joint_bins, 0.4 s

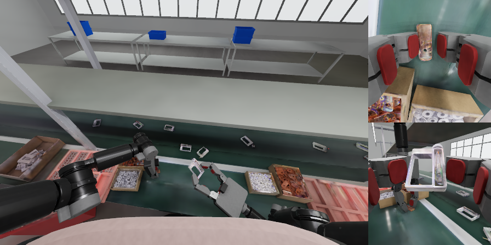R joints -86 91 -165 -6 -156 -102 5, 351 -70 238, 61 78 17, 79 -61 -3, 32. L joints -124 -110 147 -33 -20 67 28, 418 192 7, 1 -2 -100, -98 -18 -1, 33. Torso joints 211. Base. Camera 80 2 886, 69 -1 -73, 0 -100 1

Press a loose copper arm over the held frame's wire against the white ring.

128 128 128 128 128 128 128 57 141 138 132 93 135 146 116 79 128 128 128 128
